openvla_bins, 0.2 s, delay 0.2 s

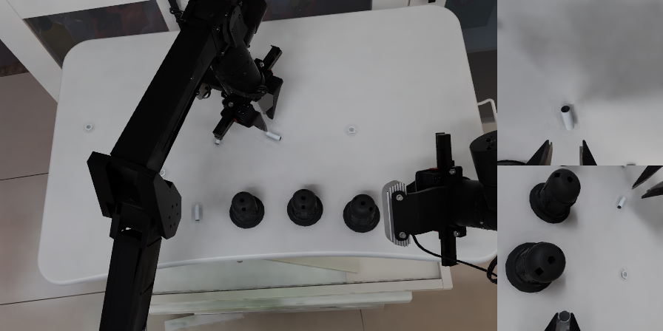R 210 40 793, -52 -5 85, -8 -99 -10, 7. L 26 -72 916, 33 49 81, 55 -79 25, 22. Camera 849, -13 -40 -90

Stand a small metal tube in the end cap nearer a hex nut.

125 131 127 128 121 143 0 128 128 128 128 128 128 62
